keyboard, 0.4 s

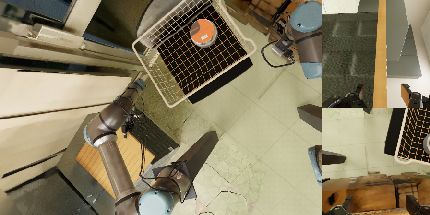R 121 1010 176, -1 100 0, -72 0 69, 87. L -800 1433 -332, -12 10 -99, -1 -99 -10, 66. Camera 1442, -36 93 -8, 93 36 0

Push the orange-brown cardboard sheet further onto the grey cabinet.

L> d9 r29 w5 i14 q4
